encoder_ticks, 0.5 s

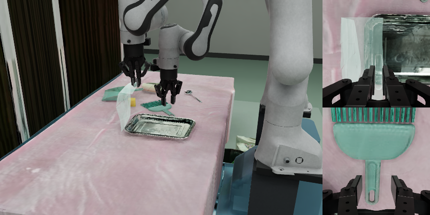R joints 7 19 15 -137 -11 156 26, 461 -50 53, 0 1 -100, -63 -77 -1, 37. L joints -4 10 -8 -123 0 132 29, 539 125 189, -3 -3 -100, -100 -7 3, 9. Camera 76 1252 582, 28 -88 -38, -95 -30 -1
2128,2269,2217,490,1923,3818,2339,37,1999,2159,1953,643,2043,3548,2375,9

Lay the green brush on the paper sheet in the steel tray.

2163,2339,2180,526,1891,3846,2384,37,1974,2095,1939,376,2072,3769,2320,0
